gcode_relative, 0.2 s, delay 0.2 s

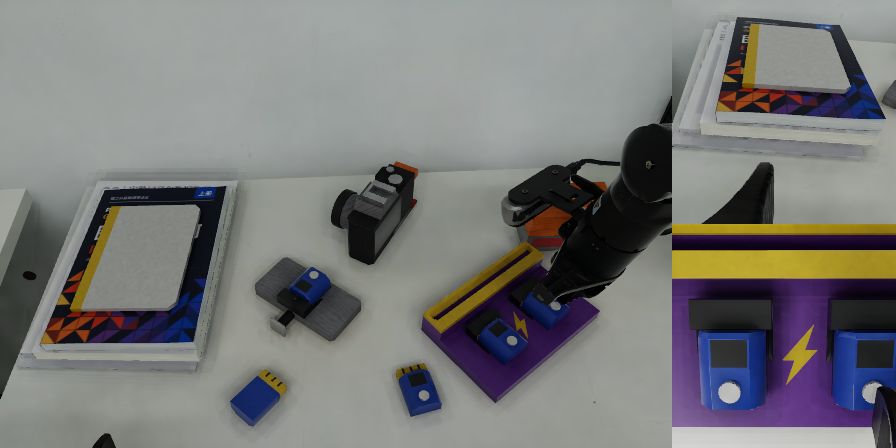R 371 -196 67, 16 12 -98, 60 -80 0, 0. L 173 282 141, 94 -9 -33, -6 -99 11, 100. Camera 6 29 581, 67 3 -74, 0 -100 -4

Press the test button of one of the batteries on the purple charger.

T1 G91 G1 X-0.7 Y-0.4 Z-4.3
